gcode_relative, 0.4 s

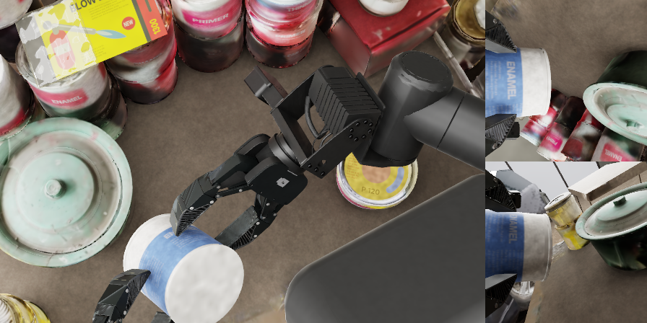R 262 90 194, -22 85 -47, -39 -52 -76, 78. L 223 167 194, 60 -64 -48, 65 5 76, 77. Camera 105 100 1107, 24 -10 -96, -40 -92 0

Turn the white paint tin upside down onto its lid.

T1 G91 G1 X0.6 Y-6.1 Z-0.6 A-12.6 B6.9 C-6.4 S74.5
T2 G91 G1 X-2.6 Y-3.7 Z-2.0 A0.2 B14.0 C7.3 S74.1
